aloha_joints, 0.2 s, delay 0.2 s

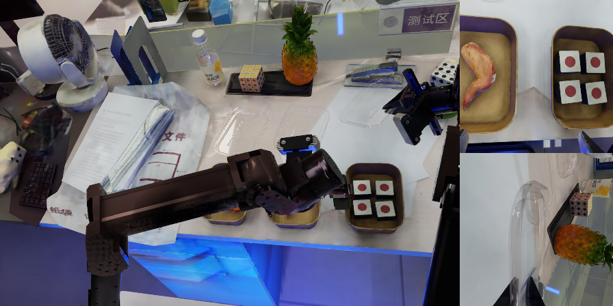R joints -13 136 121 -59 -59 -156, 526 -264 109, 28 81 -52, 30 44 85, 6. L joints -66 119 112 -58 -27 -62, 271 -112 155, 54 -15 -83, -1 -99 17, 74. Camera -121 -192 834, 55 31 -77, 18 -95 -24
[-1.144, 2.073, 1.950, -1.018, -0.470, -1.080, 0.85, -0.222, 2.376, 2.117, -1.037, -1.029, -2.725, 0.06]

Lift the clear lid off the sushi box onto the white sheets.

[-1.143, 2.070, 1.957, -1.000, -0.499, -1.097, 0.85, -0.189, 2.430, 2.052, -0.891, -0.950, -2.803, 0.00]
